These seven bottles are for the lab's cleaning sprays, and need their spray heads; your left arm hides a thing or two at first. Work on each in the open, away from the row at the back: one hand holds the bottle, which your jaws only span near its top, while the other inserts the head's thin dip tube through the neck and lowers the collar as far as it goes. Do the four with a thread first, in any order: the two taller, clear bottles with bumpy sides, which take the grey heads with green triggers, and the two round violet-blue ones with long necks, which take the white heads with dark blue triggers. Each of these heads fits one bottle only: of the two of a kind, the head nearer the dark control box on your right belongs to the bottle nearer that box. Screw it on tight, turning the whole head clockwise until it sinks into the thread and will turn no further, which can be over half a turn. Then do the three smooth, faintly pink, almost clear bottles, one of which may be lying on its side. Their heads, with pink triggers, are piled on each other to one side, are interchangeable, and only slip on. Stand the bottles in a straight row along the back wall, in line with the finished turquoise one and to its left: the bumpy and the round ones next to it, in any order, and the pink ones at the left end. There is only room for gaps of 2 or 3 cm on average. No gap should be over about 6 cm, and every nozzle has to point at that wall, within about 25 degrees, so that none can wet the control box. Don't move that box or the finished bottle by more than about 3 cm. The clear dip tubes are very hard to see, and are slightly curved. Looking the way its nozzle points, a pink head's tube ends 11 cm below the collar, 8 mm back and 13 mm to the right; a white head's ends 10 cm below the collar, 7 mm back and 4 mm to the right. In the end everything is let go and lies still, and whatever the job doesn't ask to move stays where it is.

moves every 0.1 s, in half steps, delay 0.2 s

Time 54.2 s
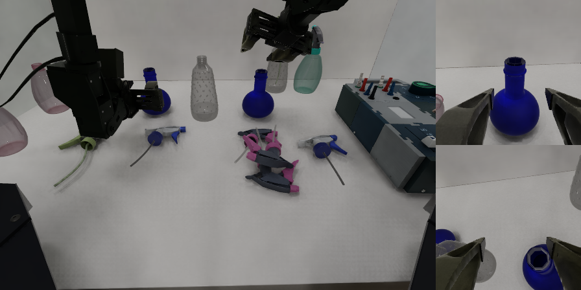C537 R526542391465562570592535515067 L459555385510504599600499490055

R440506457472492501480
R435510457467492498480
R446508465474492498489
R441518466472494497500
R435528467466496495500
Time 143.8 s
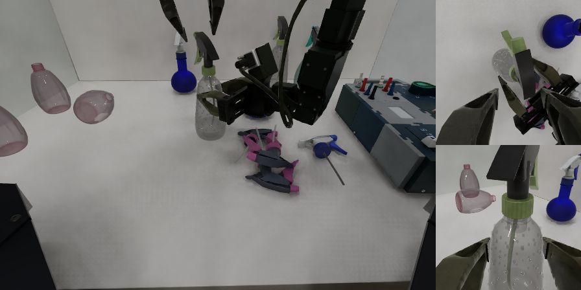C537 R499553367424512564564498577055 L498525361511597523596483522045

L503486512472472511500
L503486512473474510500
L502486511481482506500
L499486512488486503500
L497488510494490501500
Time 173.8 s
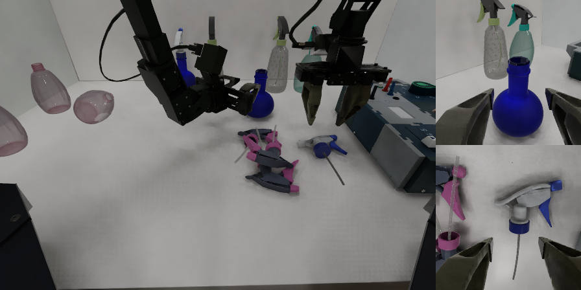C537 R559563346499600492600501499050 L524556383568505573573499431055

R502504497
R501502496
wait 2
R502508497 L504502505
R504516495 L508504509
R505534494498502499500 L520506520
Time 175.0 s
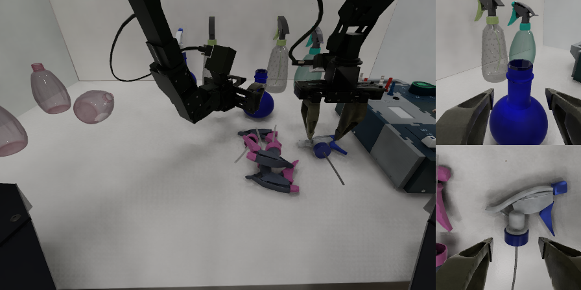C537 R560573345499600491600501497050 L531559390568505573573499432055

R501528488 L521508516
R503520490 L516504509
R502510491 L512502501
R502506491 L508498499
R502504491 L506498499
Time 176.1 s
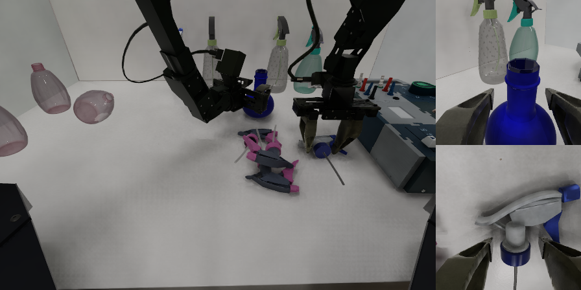C537 R560579343499600490600501497036 L534561394568505573573499432043

R500498500500500500469 L504498498500500497473
R500498500500500500469 L500496500501500498473
R499498502500500500469 L501498498500500500473
R500494500 L500490500
R499488502 L500484500
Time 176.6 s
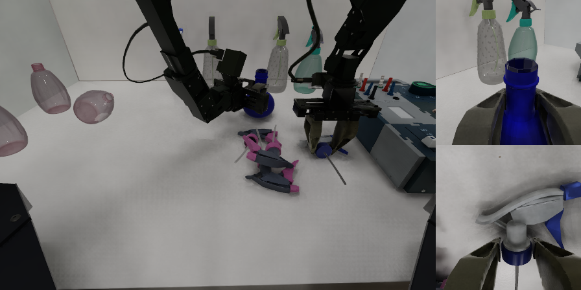C537 R560579343499600490600501497032 L535561393569505573573499431027

R499474502 L499466502
R499460504 L499454502
R499460504 L498460499
R499468504 L498470499
R499474504 L497480500
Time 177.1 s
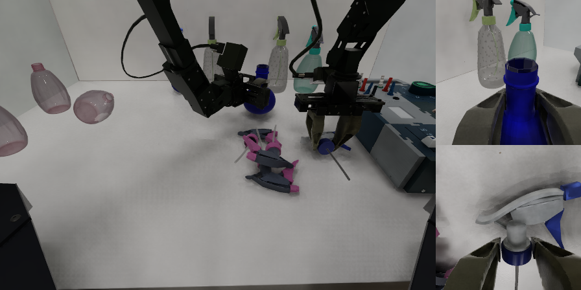C537 R561574343499599489600501497032 L535556394569505573573499431027

R499476504 L497484500
R499480504 L497480500
R499480504 L497486500
R498480506 L497486500
R498484506 L497490500
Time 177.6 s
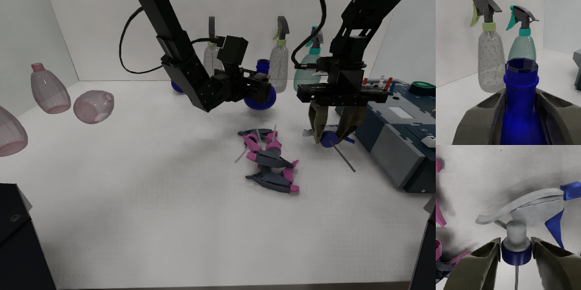C537 R561570342499599489600501497032 L535555394569505573573499431027

R498490506 L497490500
R498492509 L498488499
R497494508 L497492500
R498494506 L499494502
R498494509
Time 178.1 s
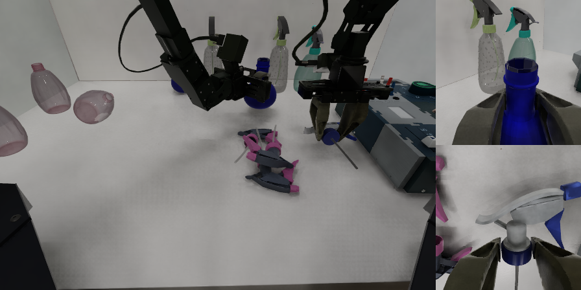C537 R561569342499599489600500497032 L535554393569505573573499431027

R498496506
R498498503
R498498506
R498498503
R498498503
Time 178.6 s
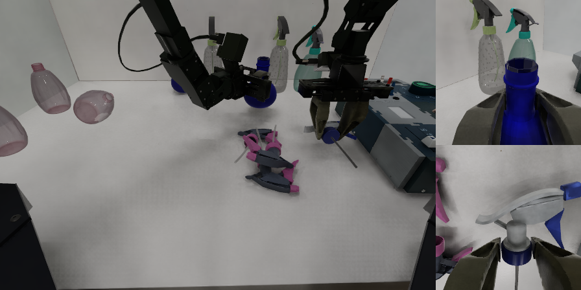C537 R561569343499599490600501497032 L535553393569505573573499431027

R498498503
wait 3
R499490502 L489498492500502500490
R499482502 L479500484500504500490
R496472502506496502490 L460500467501508498490
R492466504512494504490 L444500458501510498490
R493470502510494503490 L447502460500510500490
R493480492512492501490 L447500458500510500490
R490486490513488502490 L443502450500512500490
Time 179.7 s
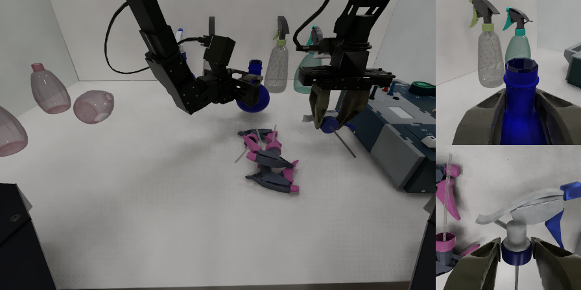C537 R559562345497600497600503499032 L526554386573505568568499427027

R489486492518486503490 L436504445500514500490
R493492492513490502490 L452504461498508499490
R493492492515490504490 L450506460498508499490
R489492494518488503490 L447508450498512499490
R485490496521486506490 L438510446500512500490
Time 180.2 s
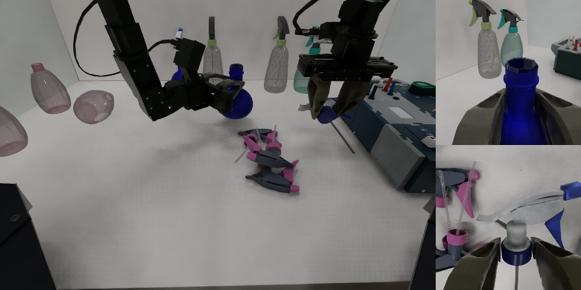C537 R556558346495599509600505506032 L516553377578504563563499422027

R480486497527482508490 L439518452500510500490
R477482498531480508490 L446528452499510502490
R474480498533478510490 L464542465496508502490
R471480498534478511490 L477552478495504504490
R472480501534480511490 L488550486495502504490
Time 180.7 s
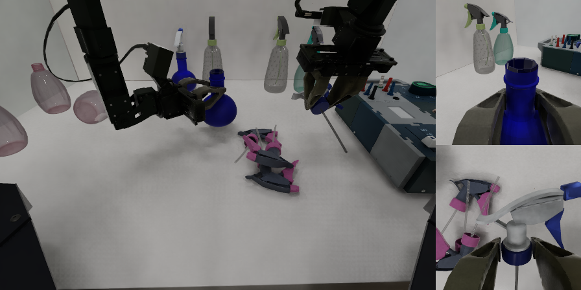C537 R550552348484593533597509522032 L505555368583502556556499417027

R470480500534480511490 L493542490
R469478502534478511490 L494530495
R469478502534478511490 L494522495
R469476502534480515490 L495520496
R466476499534480515490 L495520496
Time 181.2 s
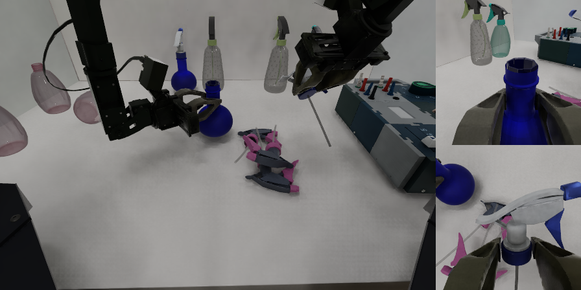C537 R543545350471580553592509538032 L505558367583503555555498417027

R463472502534478515490 L495520496
R462472501534478515490 L495520496
R460472503532478517490 L497514498
R460472500531478516490 L496510499
R460474503530480517490 L497504500
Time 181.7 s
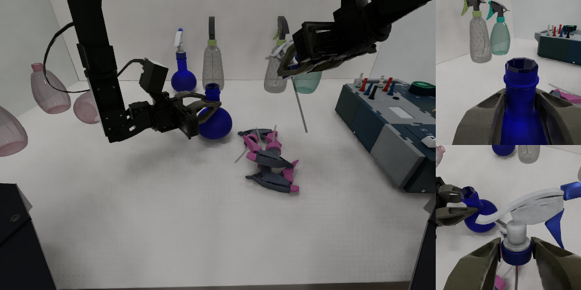C537 R533535353451554568583507555032 L504561366583504555555498417027

R460474503530482517490
R459474502528482519490
R458472503530482520490
R474490498518488513490
R476490499514488511490
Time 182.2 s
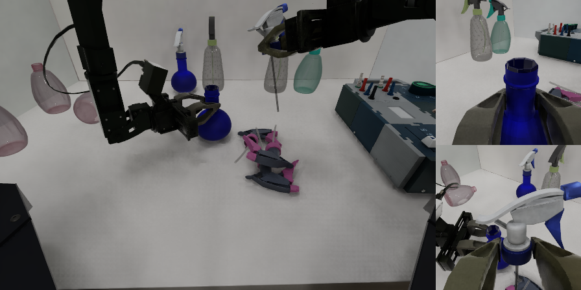C537 R524525355435528570574504567032 L504561366583505555555498417027

R474488501513488512490
R475484504518488513490
R485492506511494508490
R490494507510496507490
R490496507508496506490
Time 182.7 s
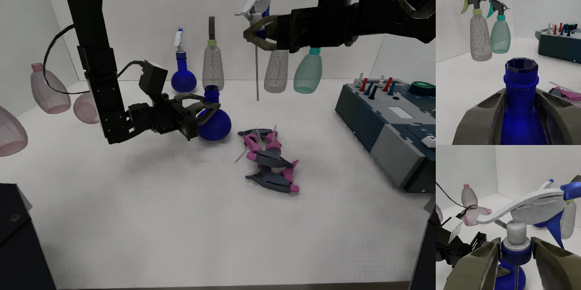C537 R519521355427514567568503573032 L504561366583505555555498417027

R488496506508496506490
R490496507507496508490
R491498506507496508490
R492498507506498505490
R492498507506498505490
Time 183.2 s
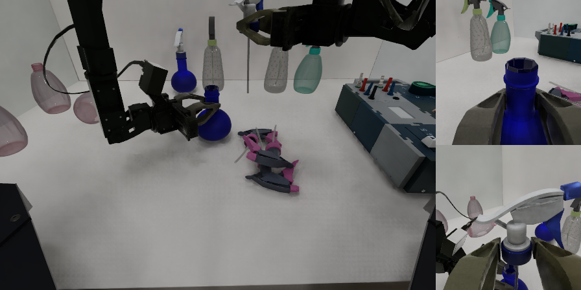C537 R515518356424505565565502576032 L504561366583505555555498417027

R495502506
R499508504
R500510503
R502510501
R502510501
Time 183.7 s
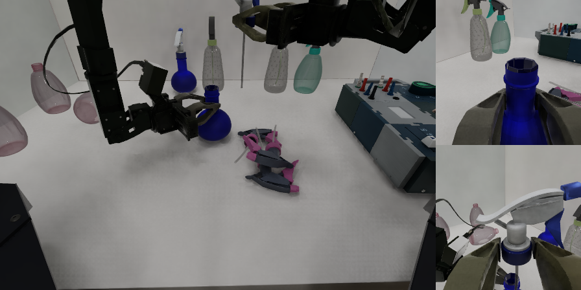C537 R514516357423501564564501577032 L504561366583505555555498417027

R503510502
R502508501
R502504501
hold
hold
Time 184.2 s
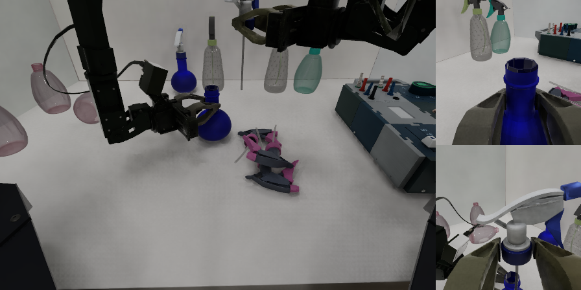C537 R514517356423502564564501577032 L504561366583505555555498417027

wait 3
R496500505
R491502508
R477498520
R465496526
R457496530
R456496529
R460496527502498501490
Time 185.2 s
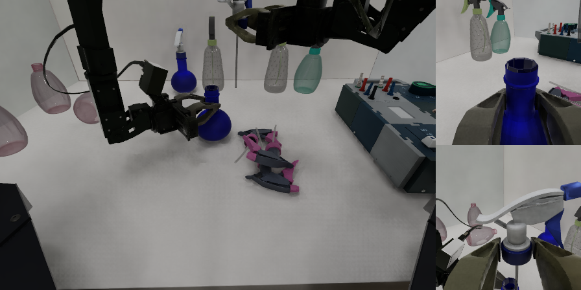C537 R509517362424502564565501576032 L504561366583505555555498417027

R471496518
R478494513
R479494512
R477496510
R480496510
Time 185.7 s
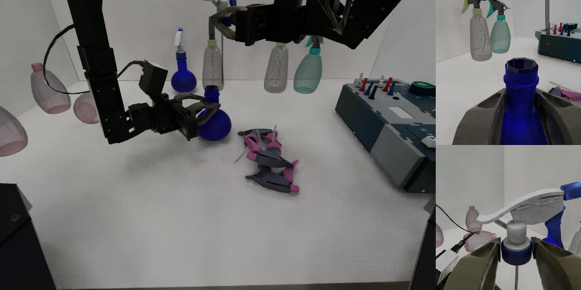C537 R504517366423502564564501577032 L504561366583505555555498417027

R480496510
R485496506
R485494504
R484494505
R485494504
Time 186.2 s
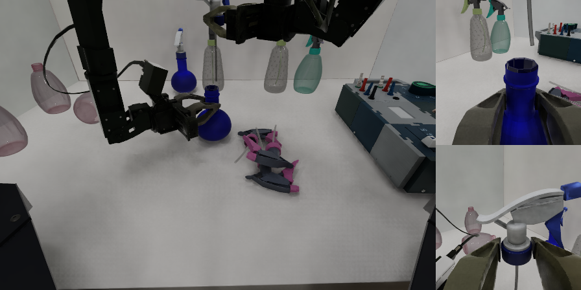C537 R502517368423502564564501577032 L504561366583505555555498417027

R489494502
R493494500
R494494498
R496494499
R496494499
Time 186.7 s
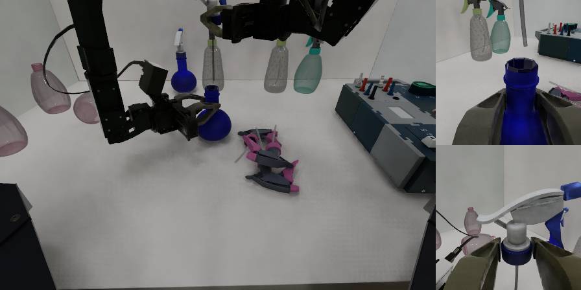C537 R501517369423502564564501577032 L504561366583505555555498417027

R496494499
R496494499
R497496498
R498494499
R500496500
hold
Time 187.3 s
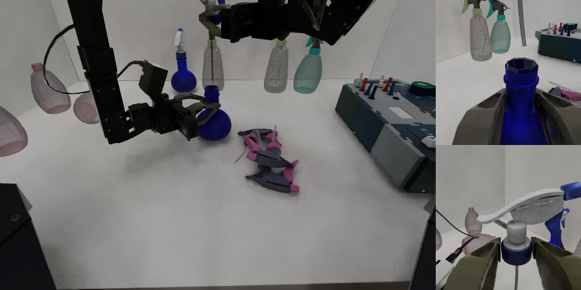C537 R500517369423502564564501577032 L504561366583505555555498417027

hold
hold
R502496501
hold
R500496500
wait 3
R500504500
R500504500
R500510500500500503490
R501520498
R500530500
R501540498
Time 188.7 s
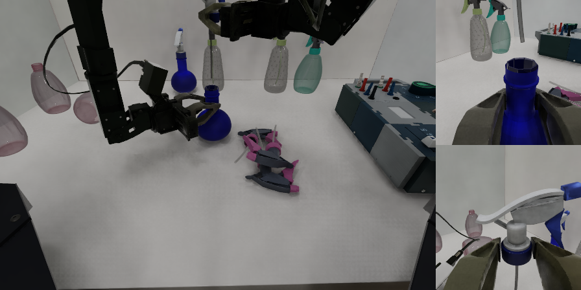C537 R500516369423499564564501577032 L504561366583505555555498417027

R501548498
R502554497
R502560497
R501564496
R504564495
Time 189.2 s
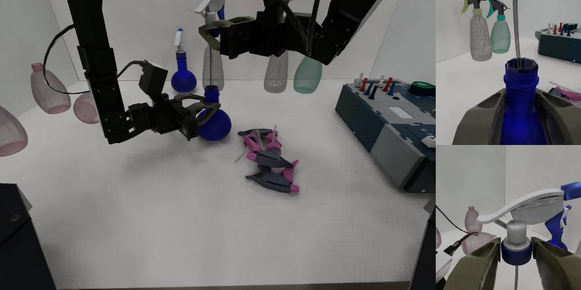C537 R500524369423499564564501577032 L504561366583505555555498417027

R501556496
R501546496
R501534496
R501528496
R501528496
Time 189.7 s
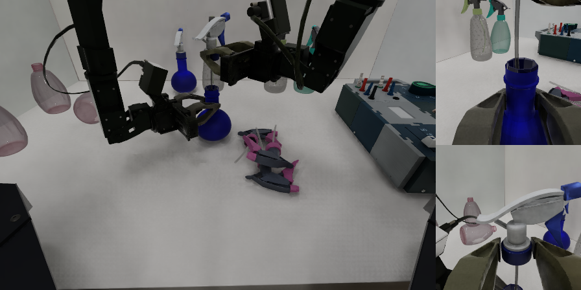C537 R500534368423499564564501577032 L504561366583505555555498417027

R502528494
R501526496
R502526494
R500526493
R500526493
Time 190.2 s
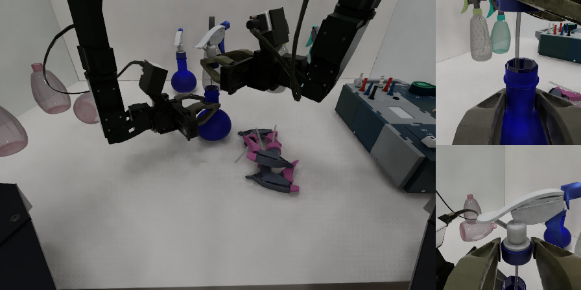C537 R500537368423499564564501577032 L504561366583505555555498417027

R501520496
R501516496
R502512497
R504512495
R502512497
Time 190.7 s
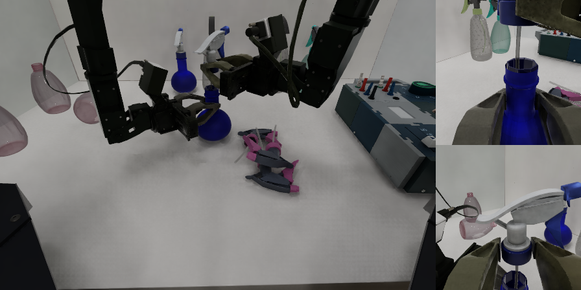C537 R500538368423499564564502577032 L504561366583505555555498417027

R504514495
R502510497
R502506497
R501504498
hold
hold
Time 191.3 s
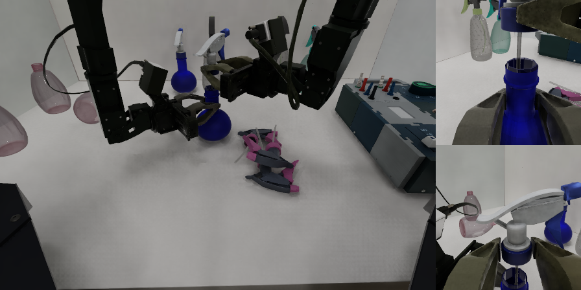C537 R500540368423500564564502577032 L504561366583505555555498417027

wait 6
R501504498
R501504498
R501512498
R500518497
R500524497
R500524497
R497522500
R495518504
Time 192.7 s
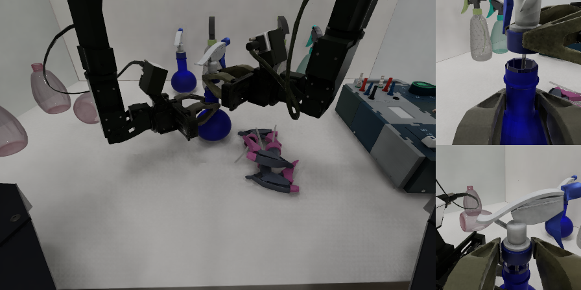C537 R500545366423502564564502577032 L504561366583505555555498417027

R495516504
R497516500
R499514502
R498506503 L496500502
R498502503 L495500504
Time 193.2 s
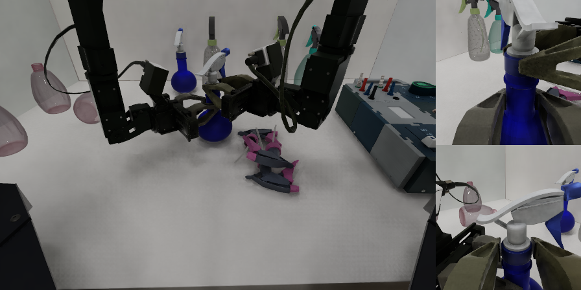C537 R500549366423501564564502577032 L504561366584505554555498416027

hold
R499502502498500499519
R499502502498500499519
R499502502500500500516
L502500497
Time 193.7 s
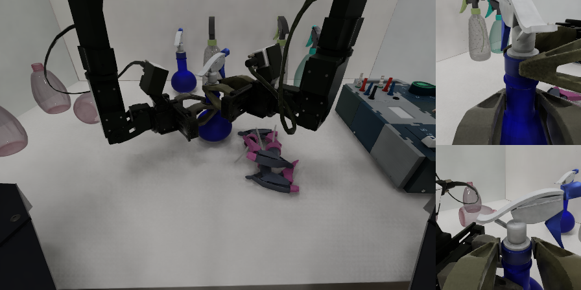C537 R500549366423501564564502577047 L504561367583504556556498417027

R498496503 L506500495
R499496504 L505502494
R499496502 L506500495
R506494495 L504502495
R514490488 L504502495
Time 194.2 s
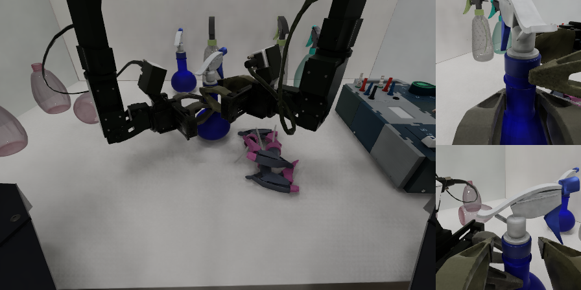C537 R500549367423501564564502577049 L503561367583504556556498417027

R532482474500500497500 L502500497
R548474463
R549470464502502487500
R541468468506500479500
R527474478508500469500
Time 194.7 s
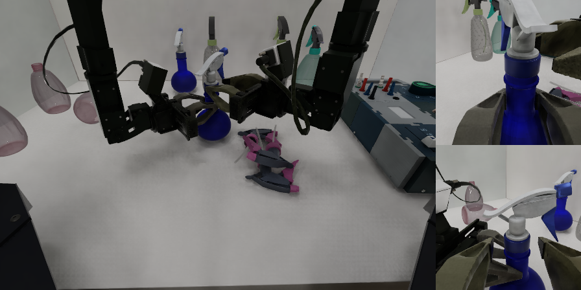C537 R506546362423502564564499577049 L504561366583504556556498417027

R515480486509500462500
R509484492510498457500
R504484491510496457500
R504486491510496457500
R503488490510494457500
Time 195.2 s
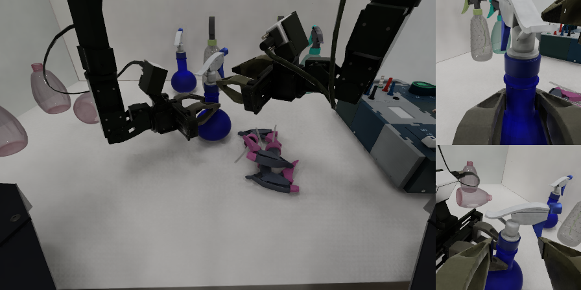C537 R509541360426520564558472576049 L504561366583505555556498417027

R503488490510494457500
R504486491510492457500
R503486492508492456500
R502484497508490456500
R498478499508490459500
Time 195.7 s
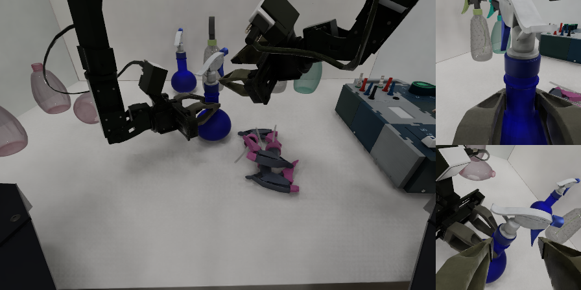C537 R510539359432540562539448576049 L504561366583505555556498417027

R497476500507490460500
R494478501504488461500
R495478504503486460500
R492480507503486460496
R488480509502484461500
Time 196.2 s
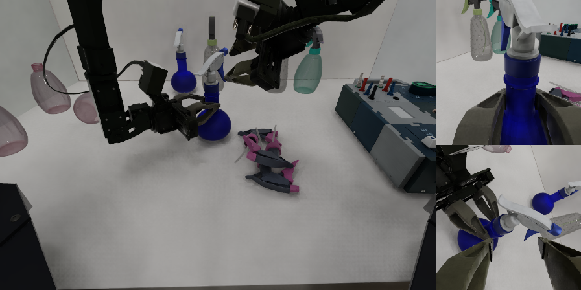C537 R510535358443558558512436576048 L504561366583505555556498417027

R484482511498484463500
R483484512496482462500
R483486512494480461500
R481490508488482463500
R481492508486482465500
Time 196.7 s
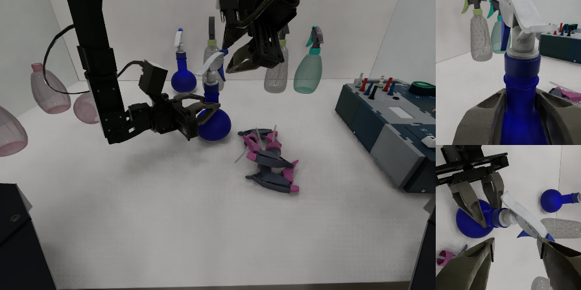C537 R509533360454573550483437576046 L504561366583505555556498417027

R483492510486480465500
R483492510484480465500
R483492510482478467500
R481492508481478468500
R481490508481476468500
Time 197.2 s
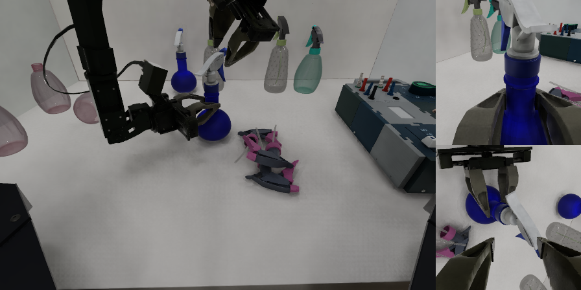C537 R506532363472590533453457577046 L504561366583505555556498417027

R481490506478476469500
R480488507477476470500
R482490504475476474500
R484488505475476476500
R486490502482484484500
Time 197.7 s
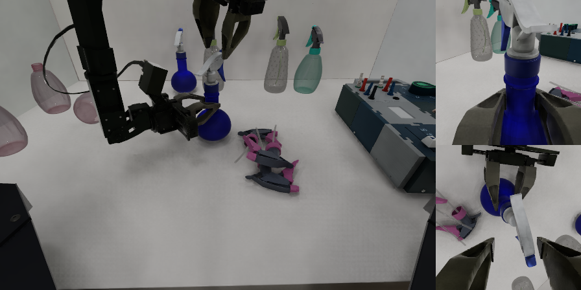C537 R504531364489598516433481571046 L504561366583505555556498417027

R488490503485484486500
R486488505482482487500
R490488503484484488500
R493488502489490492500
R494488501494496498500
